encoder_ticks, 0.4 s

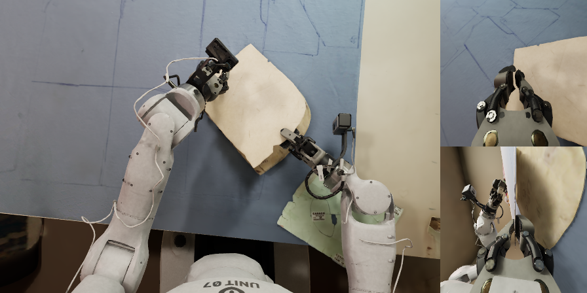R joints -103 -81 96 -99 3 -3 52, 366 -125 56, 66 73 -19, -16 -12 -98, 2. L joints 69 -92 -71 -84 94 -27 -38, 531 20 69, 65 -49 -58, -69 -71 -17, 0. Camera 300 -2 865, 4 4 -100, 0 -100 -4
871,1132,3142,925,2078,2010,2637,2,2836,1007,1235,1089,3123,1745,1621,0

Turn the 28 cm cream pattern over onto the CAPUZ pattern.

869,1147,3128,874,2022,2104,2620,12,2837,1009,1240,1111,3131,1751,1644,0
